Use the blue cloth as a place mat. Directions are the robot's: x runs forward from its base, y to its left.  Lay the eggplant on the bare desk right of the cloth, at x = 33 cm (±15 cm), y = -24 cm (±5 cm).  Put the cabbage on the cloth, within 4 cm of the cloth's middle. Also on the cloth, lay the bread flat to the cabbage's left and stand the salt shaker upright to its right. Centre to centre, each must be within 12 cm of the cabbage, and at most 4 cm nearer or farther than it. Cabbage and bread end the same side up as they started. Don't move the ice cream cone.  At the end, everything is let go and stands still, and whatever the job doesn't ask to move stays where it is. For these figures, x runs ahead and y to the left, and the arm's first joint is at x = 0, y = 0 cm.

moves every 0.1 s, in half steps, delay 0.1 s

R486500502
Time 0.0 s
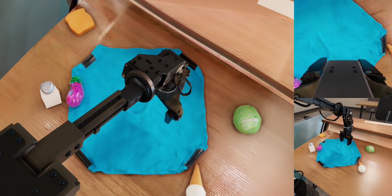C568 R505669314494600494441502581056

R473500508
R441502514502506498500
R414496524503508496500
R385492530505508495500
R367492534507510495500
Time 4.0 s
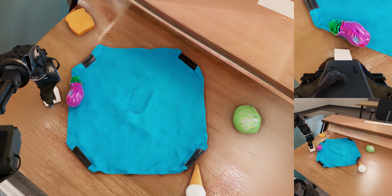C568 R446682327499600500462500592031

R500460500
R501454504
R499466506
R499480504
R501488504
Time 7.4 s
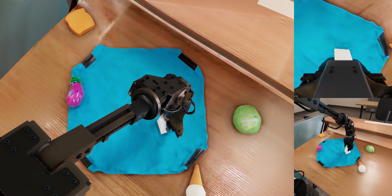C568 R509680311499600498461501592030

R502508498500500500525
R502508498500500502522
R500508498498500502505
R500506498
R500504498
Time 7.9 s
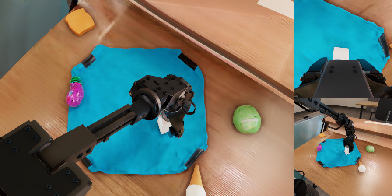C568 R509680311499600499461501592054

hold
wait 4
R498482500
R498466500
R475448509502488498500
R452434521503476496500
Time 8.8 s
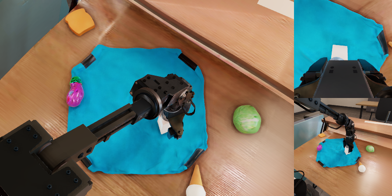C568 R508679310497600497461502592054

R412448534504446497500
R377468545502418500500
R359488545500404500500
R355494548502396498500
R362504543502404498500
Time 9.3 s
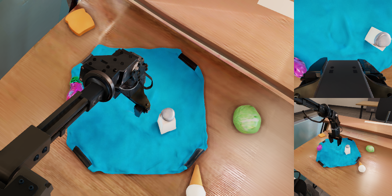C568 R486671318499600497418501557054

R370510542502414500500
R395518532502438500500
R417526525502458500500
R451530511498476500500
R474530503498488498500
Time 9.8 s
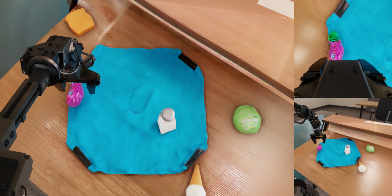C568 R463673326500600500400500509054

R490518499
R496508499
R496502499
R496502499
hold
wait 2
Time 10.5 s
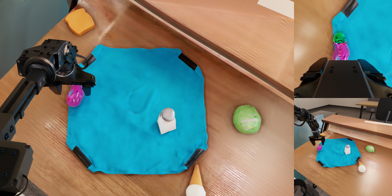C568 R460677326501600499400501504054

hold
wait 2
R498510500
R498518500500504500500
R496532497498506500500
R495540495498506500500
